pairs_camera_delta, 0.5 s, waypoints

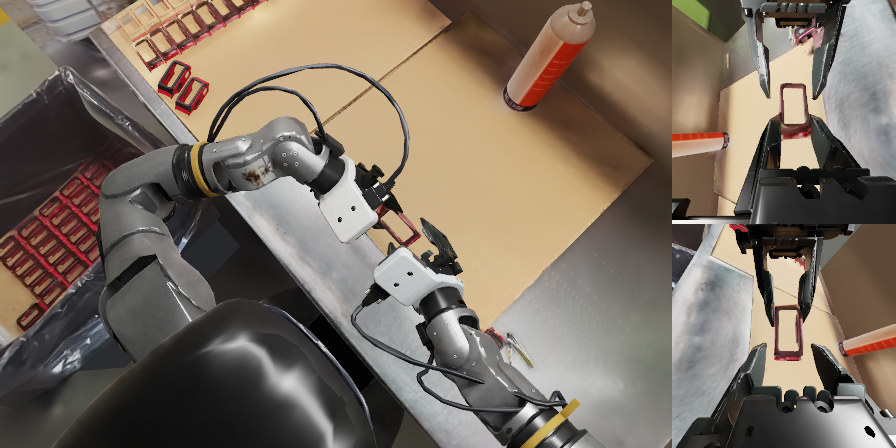R 96 18 605, -22 -68 70, 69 -62 -38, 50. L 68 -11 607, 72 44 54, -67 64 37, 27. Camera 693, 0 -26 -96

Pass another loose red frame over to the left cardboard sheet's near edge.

R: position x=+10 y=+5 z=-20 rotation rx=-0.2 ry=-0.3 rz=+0.3 grip=+1 | L: position x=-10 y=-14 z=-15 rotation rx=-0.1 ry=+0.1 rz=+0.0 grip=-13
